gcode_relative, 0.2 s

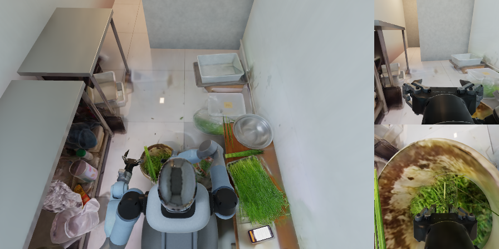R 421 164 254, 28 45 -85, -6 -87 -49, 28. L 390 312 584, 95 -15 -27, -16 -99 -1, 104. Camera -124 -21 1841, 50 -2 -86, 0 -100 2

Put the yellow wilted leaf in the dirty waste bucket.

T1 G91 G1 X-1.8 Y-1.1 Z9.3 A0.0 B0.0 C0.0 S30.0
